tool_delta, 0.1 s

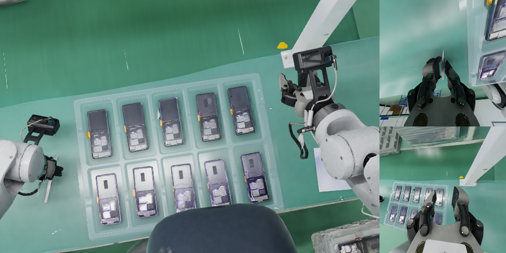R 212 943 267, -31 61 73, 95 17 26, 39. L -348 1174 86, 2 100 0, 98 -2 -18, 8. Camera 1205, 0 99 17, 100 0 0

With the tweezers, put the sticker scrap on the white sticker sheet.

R496490500504499503477 L510509465494501492492
